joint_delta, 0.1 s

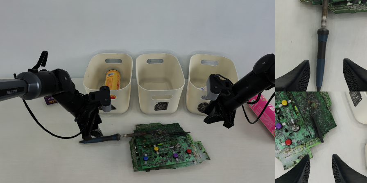R joints -1 108 -75 34 61 -96, 379 -204 139, 11 47 -87, 98 -22 0, 32. L joints -13 108 -68 -25 48 88, 359 149 105, 10 -32 -94, -98 -18 -4, 45. Camera -45 17 624, 74 1 -67, 0 -100 0

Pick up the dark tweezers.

R500500500500500500501 L506470514511518452499
